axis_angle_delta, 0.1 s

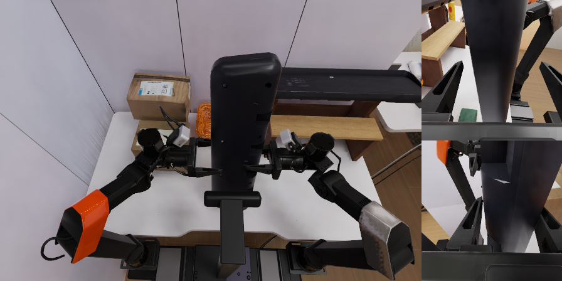R 201 -55 336, 1 100 0, 98 -1 -18, 53. L 201 29 343, 1 -100 0, -98 -1 18, 93. Camera -111 40 901, 55 2 -84, 2 -100 -1

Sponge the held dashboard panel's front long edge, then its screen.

right position: -0.3 -0.2 1.0; rotation: 0.59 -0.81 0.01 2.0; gripper: 1.4
left position: 0.1 -1.5 -0.3; rotation: 0.79 -0.17 -0.59 0.5; gripper: 9.4
